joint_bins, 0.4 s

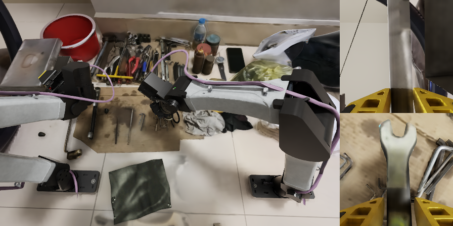R joints 61 121 90 -37 14 23, 270 43 72, 40 20 -89, 56 -83 6, 29. L joints -16 85 31 24 -81 57, 310 440 183, 41 91 -8, 2 -9 -100, 23. Camera -32 2 617, 46 2 -89, 3 -100 -1

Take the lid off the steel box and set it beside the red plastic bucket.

109 120 127 119 122 122 0 128 158 179 67 124 89 0
